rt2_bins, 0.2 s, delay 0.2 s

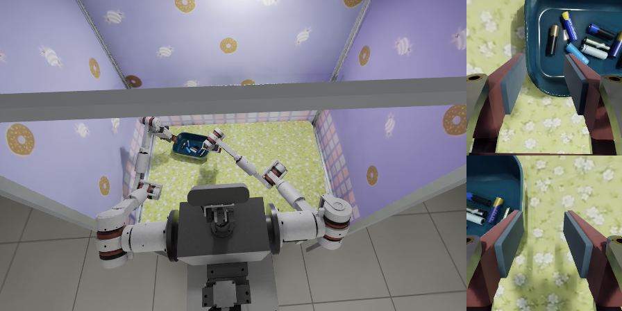R 560 56 126, 45 0 -89, -28 -95 -14, 36. L 642 306 124, 22 -20 -95, -30 -94 13, 36. Camera -162 -27 1298, 50 -3 -87, -7 -100 -1

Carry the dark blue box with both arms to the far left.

1 128 128 128 128 128 128 134 128 128 128 128 128 128 136
